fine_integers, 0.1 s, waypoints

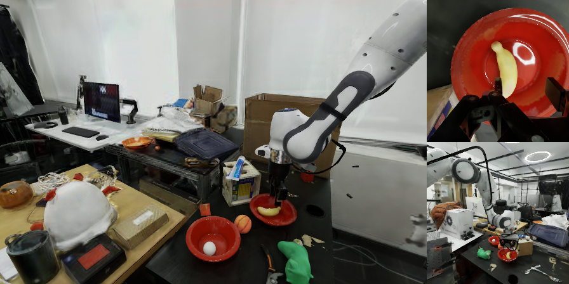R 619 -68 93, -2 0 -100, -75 66 2, 55. Camera 333 520 563, 69 -63 -36, -67 -74 1
61918,-6802,9282,12929,-28409,-121,5500

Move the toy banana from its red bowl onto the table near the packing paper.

62932,-7179,7926,12987,-28565,61,5471
